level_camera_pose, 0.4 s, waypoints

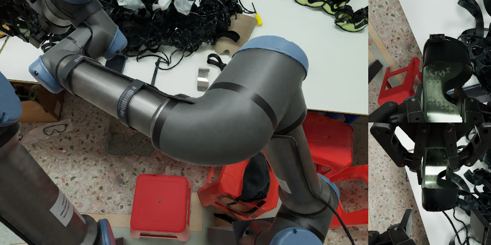R -396 536 531, -62 74 27, 41 1 91, 72. L -465 559 555, 16 98 -7, 41 0 91, 41. Camera 776, 6 91 42, 100 -6 0
R401634383438574527541501591072 L384640389516598493541500591041

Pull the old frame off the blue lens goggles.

R395640386440576525541502591068 L384640389516598493541500591001
